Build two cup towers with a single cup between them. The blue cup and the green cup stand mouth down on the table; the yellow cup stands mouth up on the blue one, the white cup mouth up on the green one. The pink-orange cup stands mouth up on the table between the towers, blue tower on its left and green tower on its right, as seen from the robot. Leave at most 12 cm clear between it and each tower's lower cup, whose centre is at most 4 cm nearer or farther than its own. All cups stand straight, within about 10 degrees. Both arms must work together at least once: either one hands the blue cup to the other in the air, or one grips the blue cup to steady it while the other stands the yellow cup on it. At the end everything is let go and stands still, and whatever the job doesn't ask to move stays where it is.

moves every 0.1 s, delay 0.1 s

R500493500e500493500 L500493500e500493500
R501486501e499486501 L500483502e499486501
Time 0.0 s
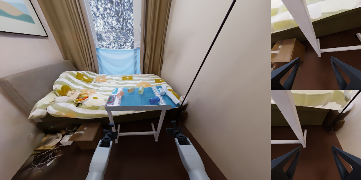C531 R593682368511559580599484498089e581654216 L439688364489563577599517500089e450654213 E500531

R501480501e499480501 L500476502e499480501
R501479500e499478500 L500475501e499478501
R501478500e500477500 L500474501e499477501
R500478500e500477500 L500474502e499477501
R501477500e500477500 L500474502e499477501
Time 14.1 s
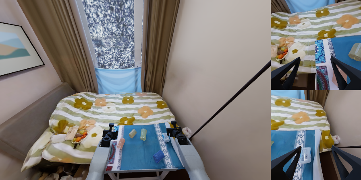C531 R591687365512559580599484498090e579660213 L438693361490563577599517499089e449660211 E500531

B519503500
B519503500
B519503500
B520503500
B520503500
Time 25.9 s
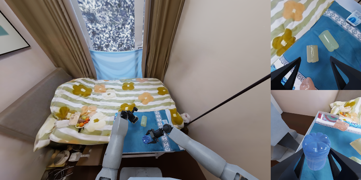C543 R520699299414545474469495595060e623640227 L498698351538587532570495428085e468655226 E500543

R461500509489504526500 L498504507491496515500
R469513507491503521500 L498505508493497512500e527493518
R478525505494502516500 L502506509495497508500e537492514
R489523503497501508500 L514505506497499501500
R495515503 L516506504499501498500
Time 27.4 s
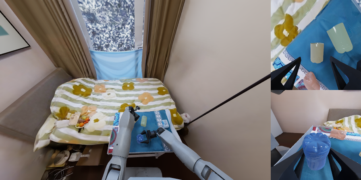C543 R508709302404512475475499597060e602649231 L497704355518596523574502433085e478652235 E500543

R500498500
R500498500
R500498500
L503505502500501499500
R499498500 L506512504500501498500
R500498500 L507520504500501498500
L507522504
L506520504
L504518503
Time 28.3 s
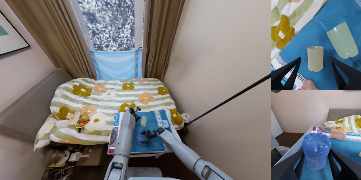C543 R508709302404512475475499597060e602649231 L500712356521595522573500431085e481651236 E500543

L503514503
L501513502
L501510502
L500508502
L500505502500500500494e493499503
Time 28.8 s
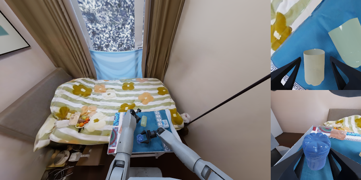C543 R508709302404512475475499597060e602649231 L502720357522595522572499431085e483650238 E500543

L499503502500500500494e491499503
L495501502500500501489
L492500502500499501489
L495499501500500501489
L496499501501500501489
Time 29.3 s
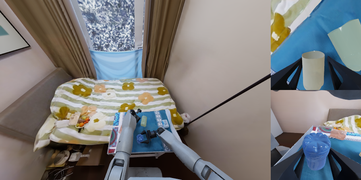C543 R508709302404512475475499597060e602649231 L503721358523595522572498431066e482650239 E500543

L497499501500500501489
L499499500500500500489
L499499500500500500489
L500499499500500500494
L500499500500500500494
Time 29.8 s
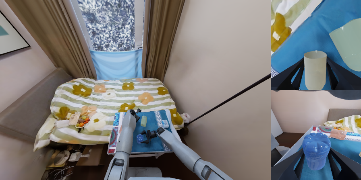C543 R508709302404512475475499597060e602649231 L502721358523595522572499431058e482650239 E500543

L500499500500500500494
L500498500500500500505
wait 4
L500494499
L499489499
L498471498501504496500
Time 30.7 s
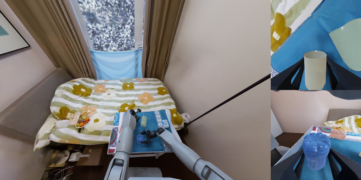C543 R508709302404512475475499597060e602649231 L502719358523595522572499431059e480651238 E500543

L499455497503508491500
L495450495506511486500
L494453491506514482500
L497461483505515479500e469504486
L499467479506515479500e471504485
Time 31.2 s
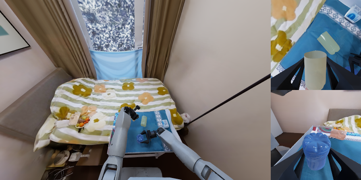C543 R508709302404512475475499597060e602649231 L503698355550584522556488418059e472653235 E500543

L499474473506515479500
L500480470506514479500
L506483468506513477500
L508485466506513476500e484501480
L508485466507512476500e481501480
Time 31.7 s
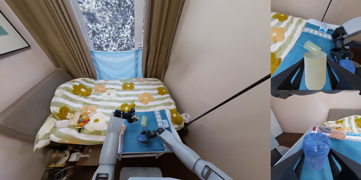C543 R508709302404512475475499597060e602649231 L506684340587548512523482404059e463655226 E500543

L503487465507512477500
L501488465506509476500
L507485464506507475500e490500478
L512483460506505474500e488500472
L506485456506505476500
